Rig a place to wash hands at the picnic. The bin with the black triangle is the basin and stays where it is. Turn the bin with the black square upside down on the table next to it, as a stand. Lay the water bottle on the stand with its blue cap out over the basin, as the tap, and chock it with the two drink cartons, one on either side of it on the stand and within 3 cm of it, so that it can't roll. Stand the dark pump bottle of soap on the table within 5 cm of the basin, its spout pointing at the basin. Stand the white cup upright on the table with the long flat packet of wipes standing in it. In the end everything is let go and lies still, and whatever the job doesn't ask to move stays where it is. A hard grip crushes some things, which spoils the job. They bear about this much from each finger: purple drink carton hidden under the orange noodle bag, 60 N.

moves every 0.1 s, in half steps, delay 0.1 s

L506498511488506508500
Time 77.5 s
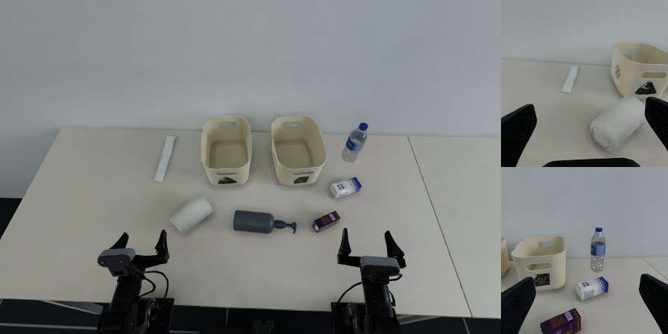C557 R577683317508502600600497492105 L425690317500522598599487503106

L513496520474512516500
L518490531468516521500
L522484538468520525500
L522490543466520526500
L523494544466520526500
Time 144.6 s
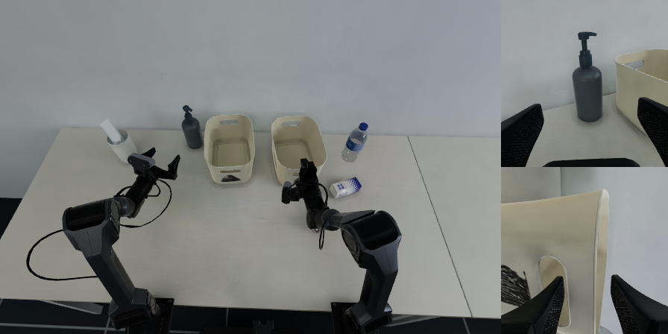C557 R545706387492523597497403523046 L425699395533511594594500467092

R502508504
R503506501
R503506501
R503484510505498502480
R500462518513498503480
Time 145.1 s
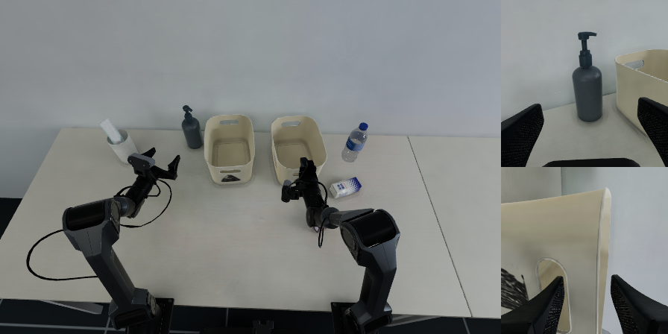C557 R545706388492523597497403523042 L425699395533511594594500467092

R499444528520500503490
R497430533527500504500
R499444523522500502472
R502464512514500502472
R502478504509500500477
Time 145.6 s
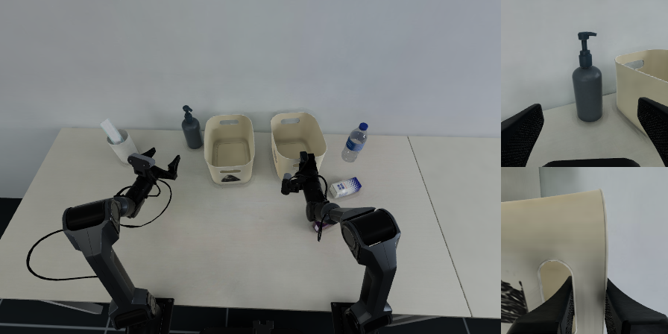C557 R545700392491515598498401515023 L425699395533511594594500467092

R502476504510500502477
R502476504510500502477
R502476504510500502490
R502476504508502503490
R501480502507502501490
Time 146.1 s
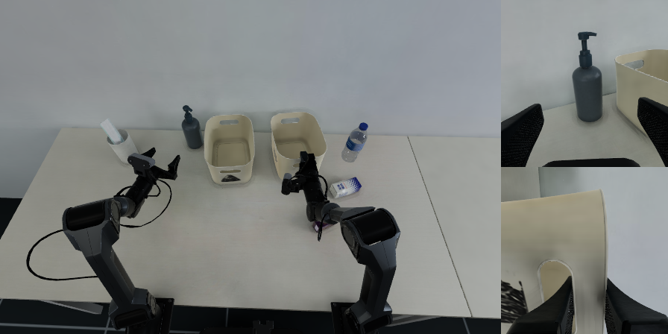C557 R545699393490513599498401513023 L425699395533511594594500467092

R499484503
R501488502
R500490500
R500494500
R500496500
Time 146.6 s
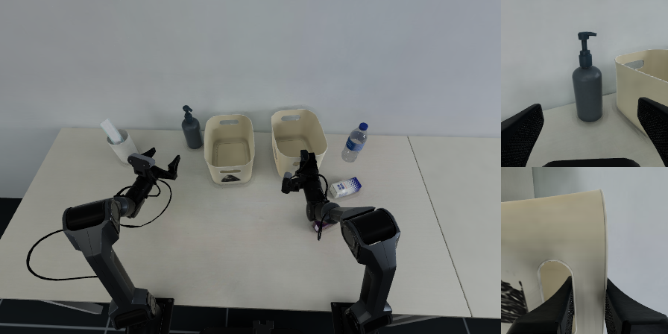C557 R545698393491511599499401511023 L425699395533511594594500467092

hold
hold
hold
hold
hold
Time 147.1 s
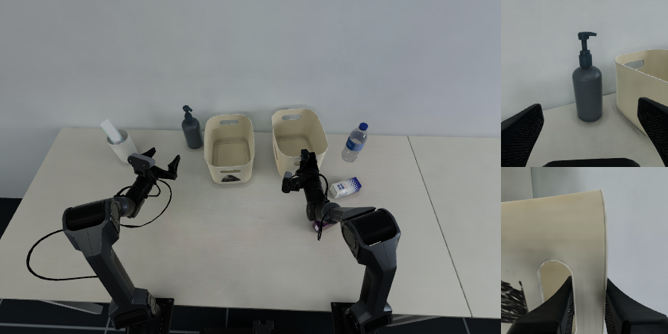C557 R545697393491511599499401511023 L425699395533511594594500467092

hold
R502470499499500503490
R502440499499502507490
R504434495498506522490
R506446495498508535490
R508470494496510545490
R505486493494508550490
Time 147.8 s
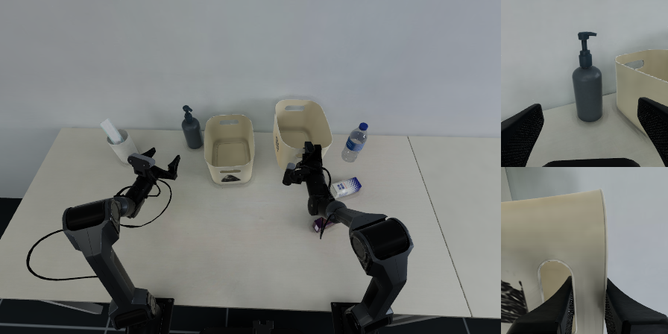C557 R547686393494509599510401509023 L425699395533511594594500467092

R503492492494508550490
R505492493495508552490
R505494493495508552490
R505498493496508554490
R504500491496508554490
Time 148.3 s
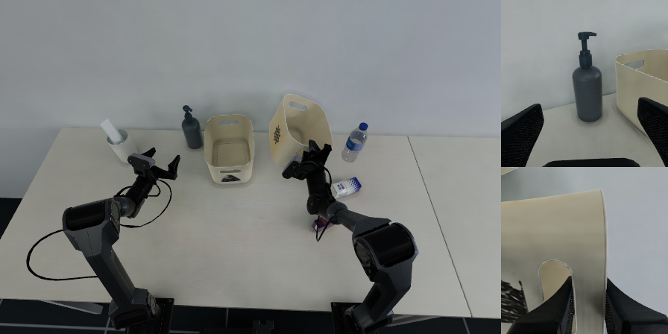C557 R548682391499509600546411508023 L425699395533511594594500467092

R504502491496508554490
R506504490498510553490
R506508490497510551490
R507512487497510551490
R507512487498510553490
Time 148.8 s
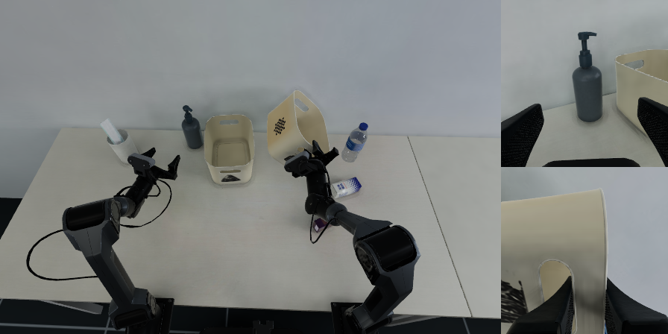C557 R549681390503509600571430504023 L425699395533511594594500467092

R509512486498510553490
R509514486498510553490
R510518484497512551490
R507520483497512551490
R507524483497512551490
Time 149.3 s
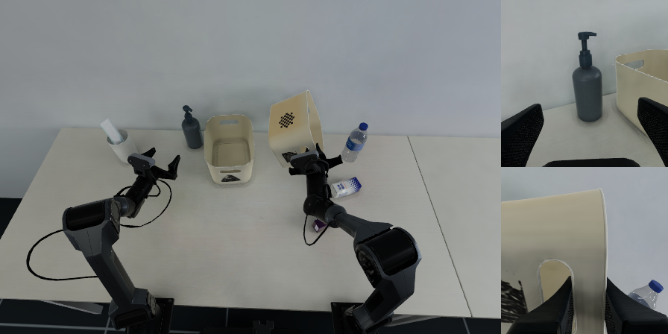C557 R551682388509511599592461496023 L425699395533511594594500467092

R507524483497512551490
R506526481497514551490
R503528480497514551490
R501530479497514551490
R499532480497514551490
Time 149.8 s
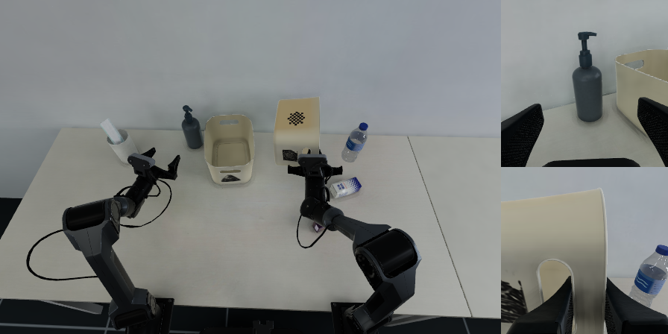C557 R552684385514515598599490487023 L425699395533511594594500467092

R496532479499512550490
R494532480499512550490
R492532480499512550490
R490534480499512550490
R485534481499512550490
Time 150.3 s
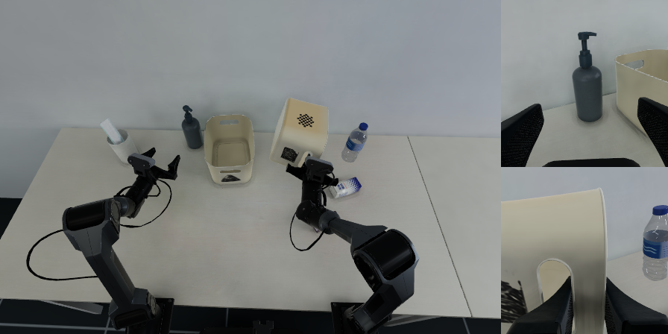C557 R550688382518520596595523477023 L425699395533511594594500467092

R485534481498512548490
R481534481498512548490
R479534481498512548490
R476534481498510548490
R476534483500510547490
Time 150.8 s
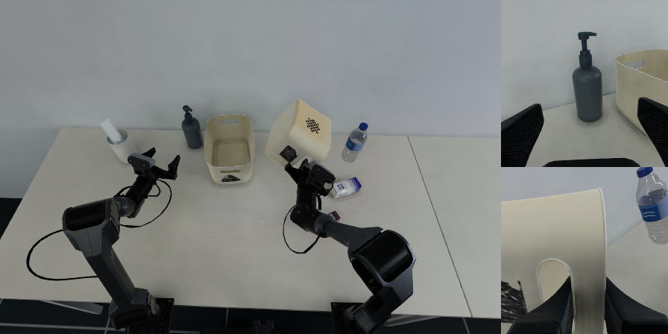C557 R547691378520525595579554470023 L425699395533511594594500467092

R476534483501510549490
R473534482500510547490
R473534482500510547490
R471536483497512547490
R471536483498512548490
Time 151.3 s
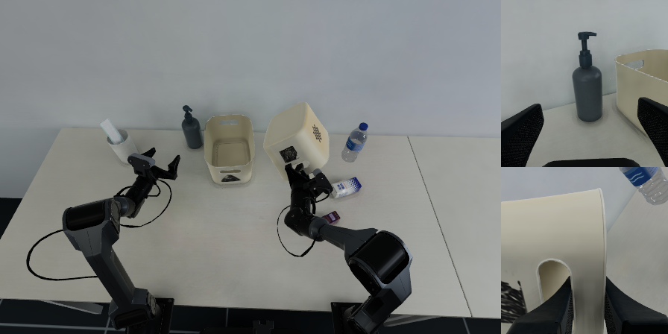C557 R542694375518529594553578466023 L425699395533511594594500467092

R469536484500512547490
R465534484500510547490
R463534485499510546490
R460538484499510546490
R460542484499510546490
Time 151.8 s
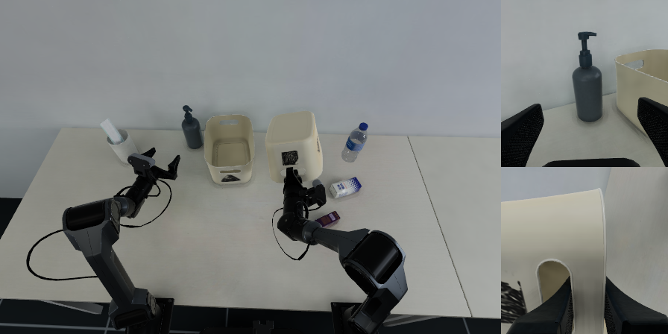C557 R536698372517534593520591463023 L425699395533511594594500467092

R460554487499508537490
R464558492499506528490
R470556495498504519490
R478544496498502510490
R482538500
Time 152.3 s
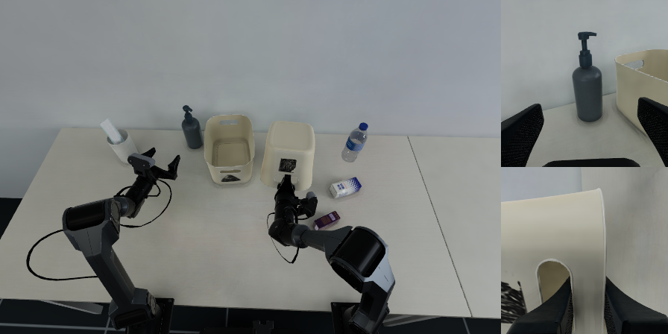C557 R530706369515537592495593463023 L425699395533511594594500467092

R485532501
R488532502
R487532500
R487530500500496496490
R487530500500496496490
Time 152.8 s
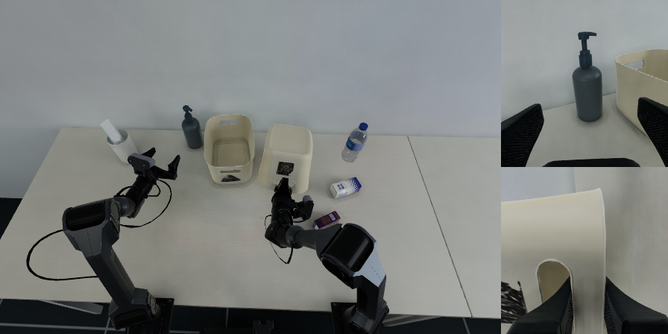C557 R528711369515537591493593463023 L425699395533511594594500467092

R488528502500496496490
R489524501498496496490
R493518499498496496490
R495514498498494496490
R495514498497494495490
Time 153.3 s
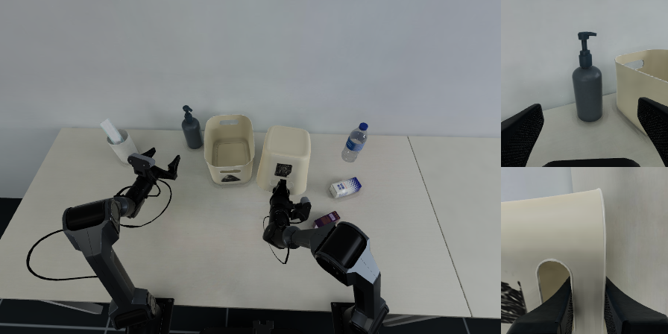C557 R527713370516537592492593464023 L425699395533511594594500467092

R496514500497496495490
R496516497497496495490
R497514499497496495490
R497510499
R499506498
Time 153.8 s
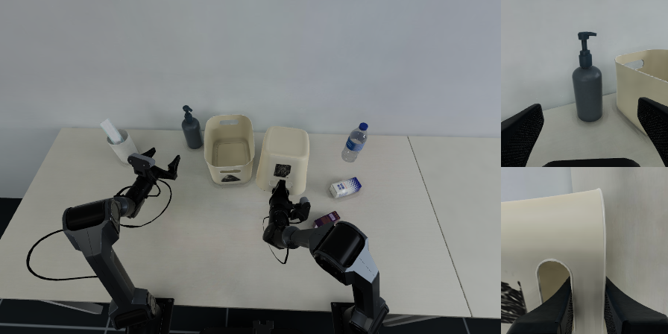C557 R526714370515537592494593464023 L425699395533511594594500467092

R501506497
R501504497
R501504497
R499530489488500499514
R499554480477500503500
R497550481479500502500
R498562479473500505491
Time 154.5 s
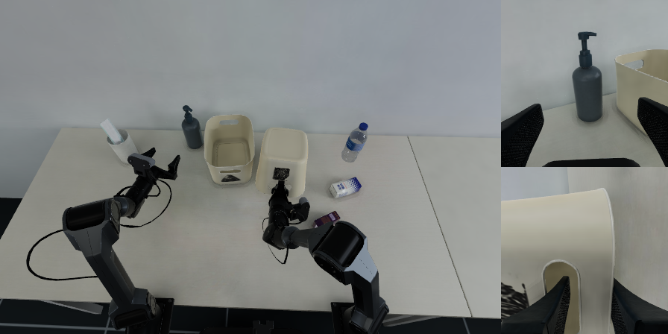C557 R526717369514542590495591458036 L425699395533511594594500467092

R501562479472500503490
R501562479471500504494
R502556481473500505500
R502548486478502505500
R503540489482504505500
